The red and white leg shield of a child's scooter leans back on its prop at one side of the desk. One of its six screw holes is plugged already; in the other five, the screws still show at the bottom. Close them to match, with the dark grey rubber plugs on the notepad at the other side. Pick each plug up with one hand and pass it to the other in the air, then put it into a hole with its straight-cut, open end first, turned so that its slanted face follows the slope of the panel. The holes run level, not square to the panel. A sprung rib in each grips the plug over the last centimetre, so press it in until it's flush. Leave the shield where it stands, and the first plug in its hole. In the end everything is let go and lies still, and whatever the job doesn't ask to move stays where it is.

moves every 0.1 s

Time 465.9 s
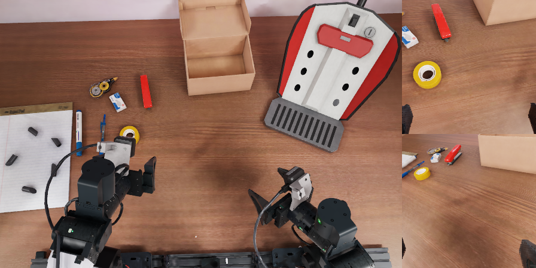C570 R538693291439536571579518559093 L461690308525564573597485479094

L492494500498496500500
L484488501495492500500
L471483504495488500500
L463477510497485499500
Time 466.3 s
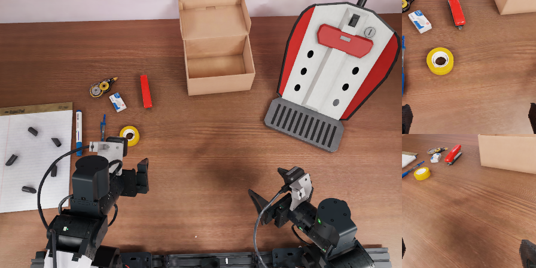C570 R538693291439536571579518559093 L454691306517571569598485491094

L465481509497487499500
L467487508496489499500
L465489508496489499500
L467490508496490500500
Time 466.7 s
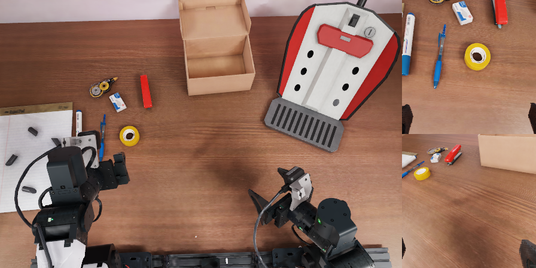C570 R538693291439536571579518559093 L440691306505577564598484512094

L466490508496491500500
L464491508496490500500
L466491508496491501500
L465493508496490501500
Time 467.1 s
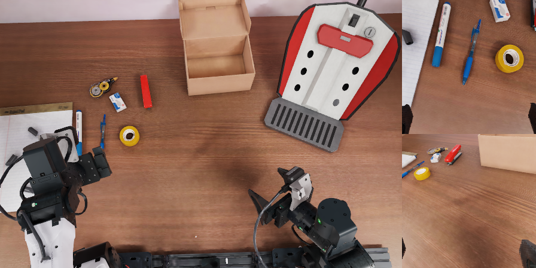C570 R538693291439536571579518559093 L428692305496583556595485528094

L461493509496489501500
L462493508496489502500
L460494508495489502500
L457494507494487503500
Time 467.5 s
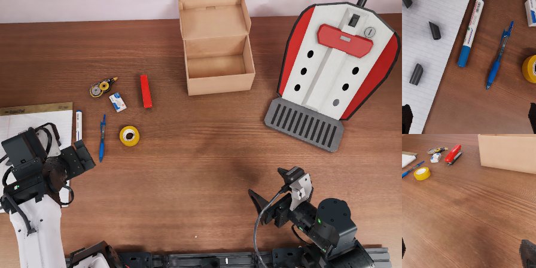C570 R538693291439536571579518559093 L417695306491588547590486542094

L457493507495487504500
L457494506494487504500
L458495506494487503500
L459494506495487503500
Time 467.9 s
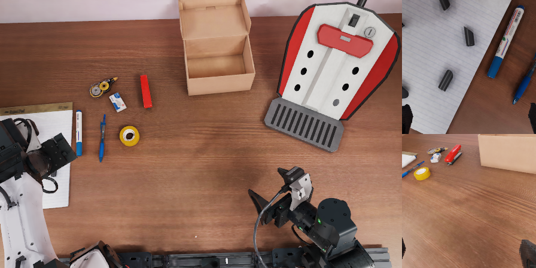C570 R538693291439536571579518559093 L405697306485591538583491555094

L467494505496489503500
L471492505498492503500
L475492505500494503500
L477491505500495503500
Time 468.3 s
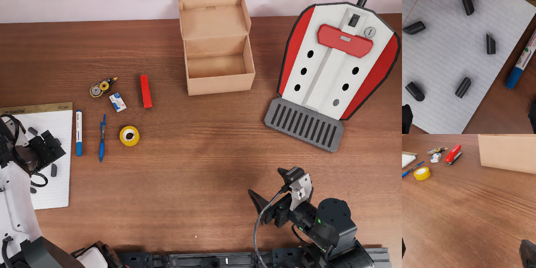C570 R538693291439536571579518559093 L398698306482593532579494561094

L480491505501496503500
L481491506501497503500
L482491505501497503500
L482491507501498503500
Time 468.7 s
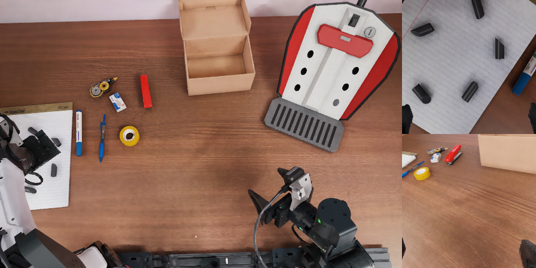C570 R538693291439536571579518559093 L395698306481593531577495564094

L482491507501498503500
L484491506501499504500
L487491506501500504500
L489490506501500504500
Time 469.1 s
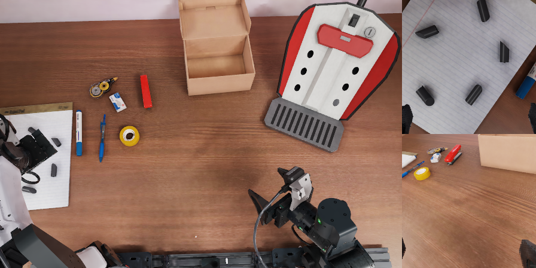C570 R538693291439536571579518559093 L394698306481594530576495565094

L489490506502500504500
L489490506502500504500
L490490506502500503500
L492492506501500503500
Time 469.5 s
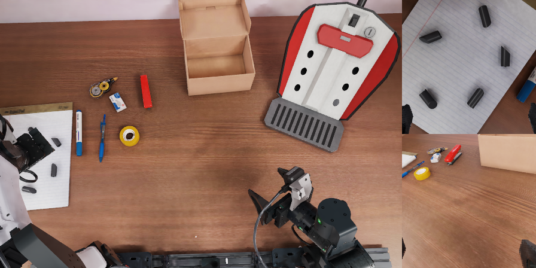C570 R538693291439536571579518559093 L392697307479593530576496565094

L495495504
L497498501
hold
hold
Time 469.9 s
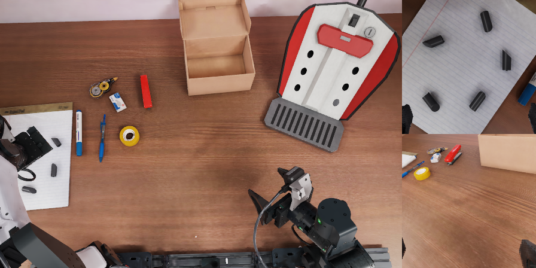C570 R538693291439536571579518559093 L391696307478593530576497565094

hold
L501502498500504500460
L503506495500508499460
L506510488499515499460
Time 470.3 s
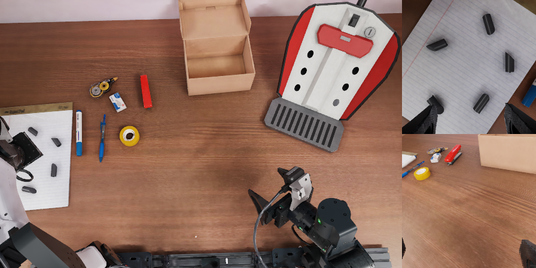C570 R538693291439536571579518559093 L389695307477592531578499563049

L512515483498520497474
L518519479498524496486
L521518480498527496500
L522519482499528496500
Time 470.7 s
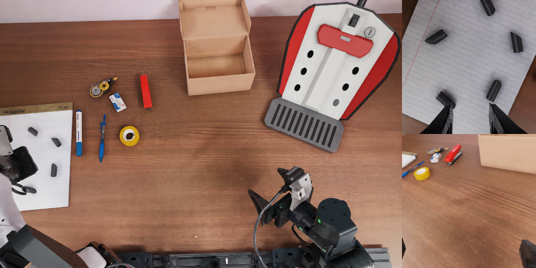C570 R538693291439536571579518559093 L389699301483593532588500547029

L523520483499529496500
L524524486499529495500
L524526490499530495500
L523528495500526495500
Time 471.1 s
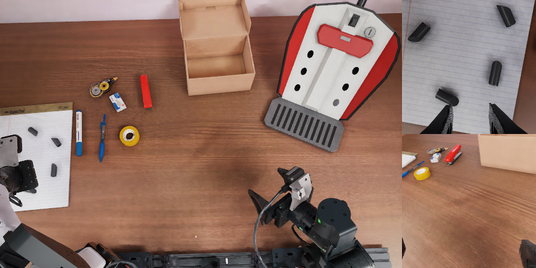C570 R538693291439536571579518559093 L390704298492594533597500523029

L522530498499522494500
L521524499500516494500
L519520500500510495500
L519518501501506495500
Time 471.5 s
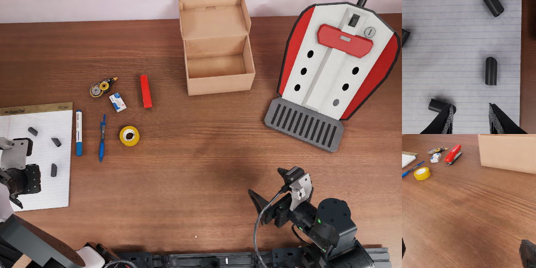C570 R538693291439536571579518559093 L391709299496594533600501509029

L519519501500503494500
L520520500500502493500
L521519501500502493500
L521518501500502493500
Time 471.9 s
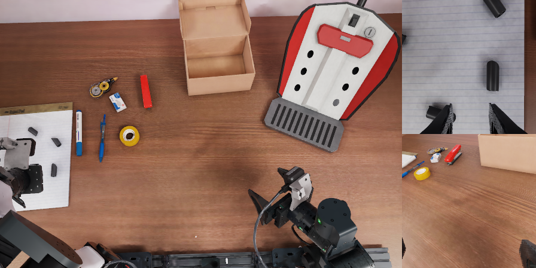C570 R538693291439536571579518559093 L391712300496594534600502508029

L521518501499501493500
L520516499499501493500
L519514497499500492500
L518512496499500493500
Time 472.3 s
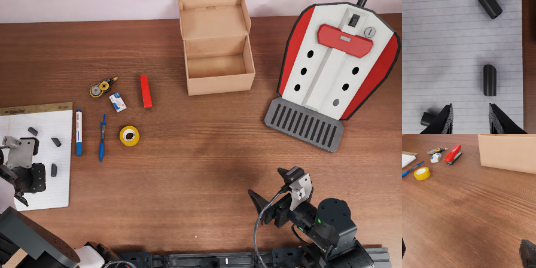C570 R538693291439536571579518559093 L392713301496594534600501507029

L518511496499500493500
L518510496500500493500
L517510496500500493500
L514507498500500494500
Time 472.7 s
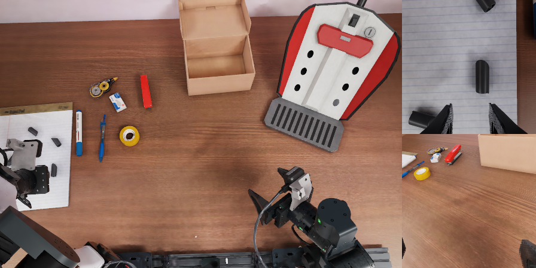C570 R538693291439536571579518559093 L395715300500594533600498507029

L509503500501500496500
L506502500
L504502499
hold
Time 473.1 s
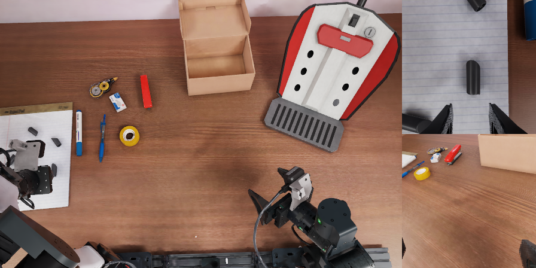C570 R538693291439536571579518559093 L397716300502594534600495507029

hold
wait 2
L500505501
L500510503
L501514504
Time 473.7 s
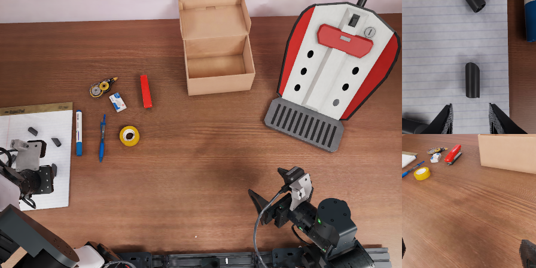C570 R538693291439536571579518559093 L397718301502594534600495507029

L501515502
L501513501
L500508501
L499507501
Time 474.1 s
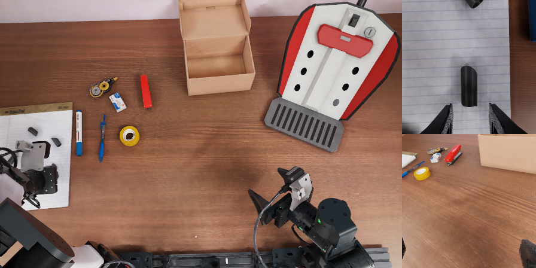C570 R538693291439536571579518559093 L398721302503594534600495507029

L498508502
L499509501
L500509500
L499507500
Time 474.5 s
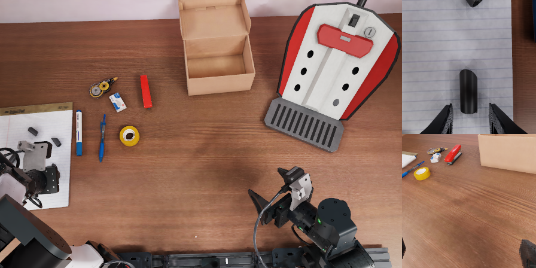C570 R538693291439536571579518559093 L398723302503594534600494507029

L498505500
L498504500
L498503500
L498502500
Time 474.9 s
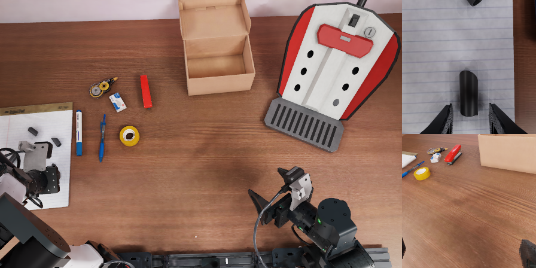C570 R538693291439536571579518559093 L398724302503594534600494507029

L498502500
L498502500
L498502500
hold
hold
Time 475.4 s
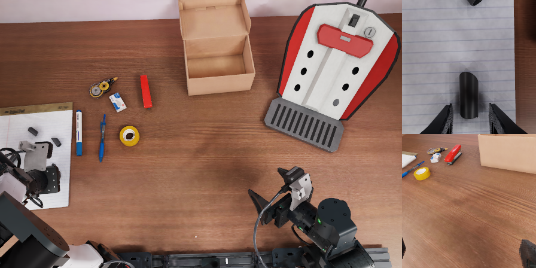C570 R538693291439536571579518559093 L398725303503594534600494507029

hold
hold
hold
hold
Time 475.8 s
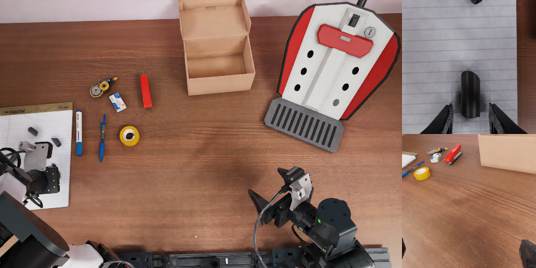C570 R538693291439536571579518559093 L397725302503594534600495507029

hold
L500499500500500501479
L500499500500500501479
L500499500500500501491
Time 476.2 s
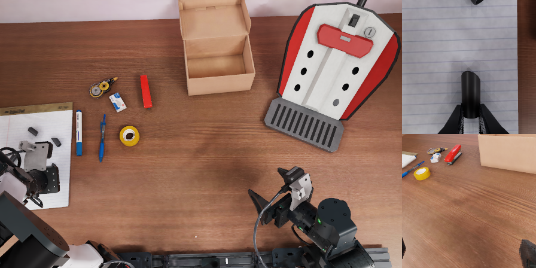C570 R538693291439536571579518559093 L397725303502594533600495507013

hold
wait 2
L501499499500500500504
hold
L500494499
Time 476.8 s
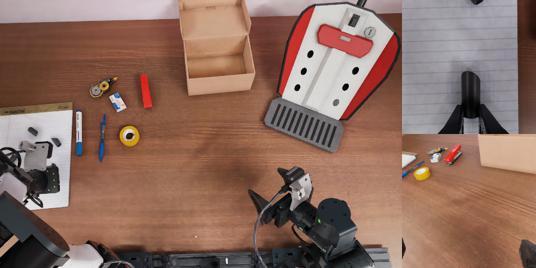C570 R538693291439536571579518559093 L397725302502594533600496507012

L500489500
L500477500
L497465503
L492468509503500503500
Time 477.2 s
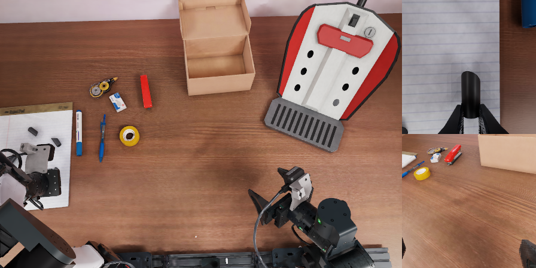C570 R538693291439536571579518559093 L400721300505595530599493507012

L487475513505500505500
L491485510503500503500
L493488508
L493488508502500502500
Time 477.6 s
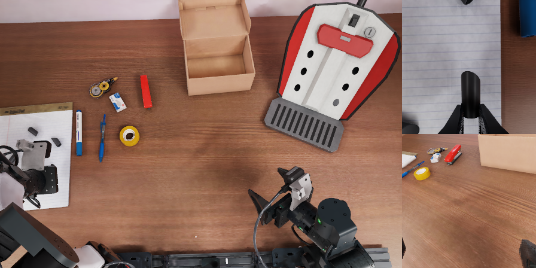C570 R538693291439536571579518559093 L399719301503595531600494507012

L492488508503500502500
L493490507503500502500
L496494504
L498496502
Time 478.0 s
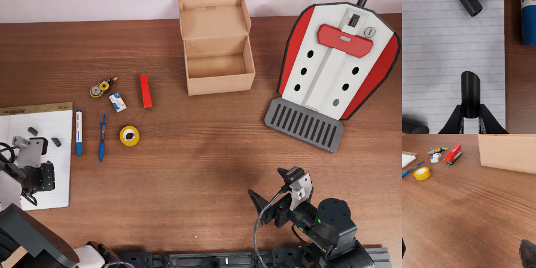C570 R538693291439536571579518559093 L397716302502595533600496507012

L499498501
hold
hold
hold
R498496502496500501460 L502493501503502500500
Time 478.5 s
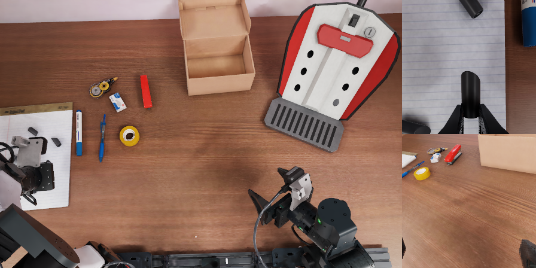C570 R538693291439537570579518559082 L397716302501594533600496507012

R497493504492501503460 L503488502505504500500
R493486509485502505462 L509480504510508501500
R489477513482502509480 L513476506513511502500
R486475516479503510491 L520477506515513502500
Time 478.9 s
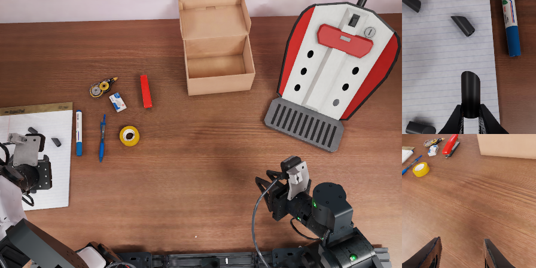C570 R536691294440548564580529553034 L398707305500590543600500501012

R485477516478503511500 L527483504514514501500
R484477517479503512500 L533491502513514499500
R483476518479503513500 L535493503513515499500
R482477517478503513500 L536494505513515499500
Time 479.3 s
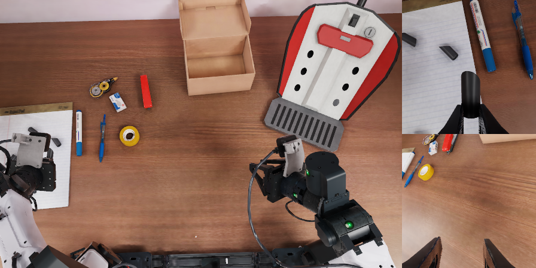C570 R532686299439558554579547540034 L405699307502582557599504490012

R482478516477502513500 L537494506514515500500
R482479516477503512500 L538495507514515499500
R482478517478503512500 L539496506513515499500
R481477517478503513500 L539497506512515499500
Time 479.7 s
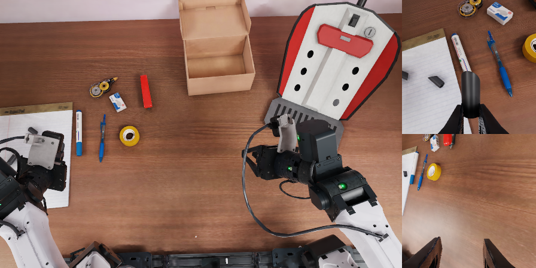C570 R527682305436566539576561522034 L414693311508571570597511478012

R482479518478503513500 L539498505512515499500
R481478517478503513500 L538499505512515499500
R480478517478503512500 L538500505512514498500
R480478517477503512500 L538501504512514498500
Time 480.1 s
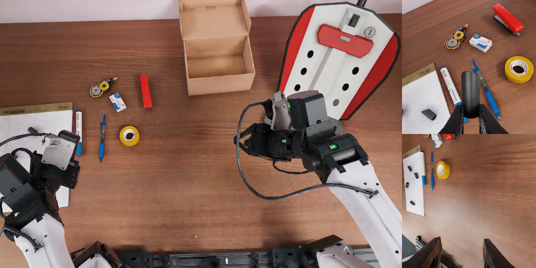C570 R522678310432569525571570502034 L424687315515558580592521467012

R480479518477503512500 L538502504511513497500
R480479519477503513500 L538503503510513497500
R480480518477503513500 L537504503509513497500
R480480518477503513500 L536505503509512497500
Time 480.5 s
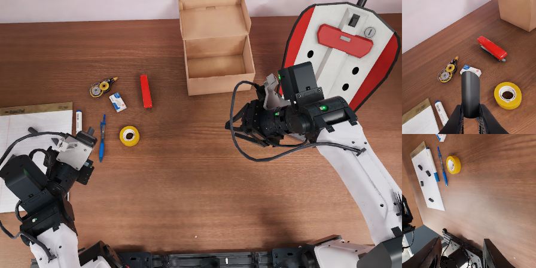C570 R516674316427567510565573480034 L434682319525544586586532459012

R480480518477504512500 L536505503509512497500
R479480518477504512500 L536507503508512496500
R479480518477504512500 L535508503507512496500
R478481518476504513500 L534509503506511497500
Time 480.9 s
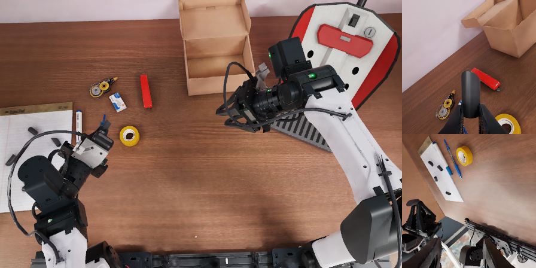C570 R511669322422562497558571459034 L445676322536529589578543454012

R478482518476503513500 L533510502506511497500
R478483517475503512500 L531513503505510498500
R477484516475503512500 L530516504504510498500
R475484516476504512500 L529515505504510499500
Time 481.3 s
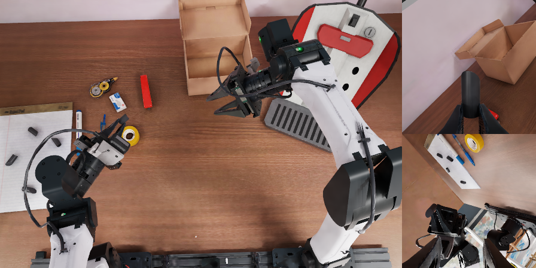C570 R505666328417553486550562440034 L456671325548514586570553452012

R475485515475504513500 L528515506504509499500
R470488511479503511500 L528515506505509500500
R465492507482501509500 L528516506505508500500
R468495501488500506500 L526517506504507500500
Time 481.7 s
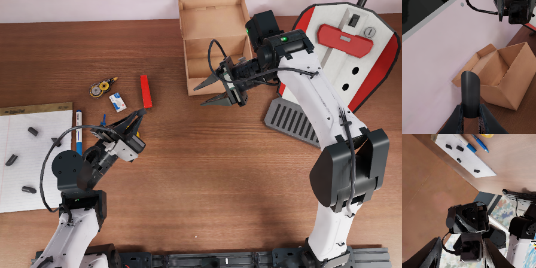C570 R497664333412544481543554428034 L467668329560503580562561451012

R475497498491500505500 L522518505502506500500
R483499497494501504500 L516518505500504501500
R488501496494500503500 L512514506
R492502493493500501500 L510509507
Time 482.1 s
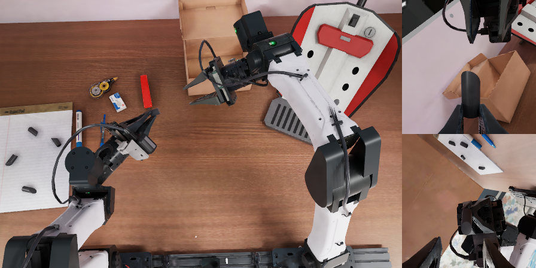C570 R492664333411542480541553426034 L474671330566501575558562448012

R493498494496499502500 L508504508
R493499495497499502500 L505503509501497501500
R494499495498499502500 L504504510500497501500
R494499494497499502500 L504504510500497501500
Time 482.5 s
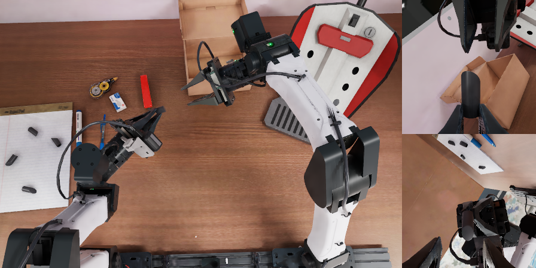C570 R491665333411542480541552425034 L477670332566501575558563448012

R494499494498499502500 L505503509500497501500
R495498495498499502500 L503505508500497501500
R496497494498498502500 L500506506499496501500
R496496495 L498506505499496501500
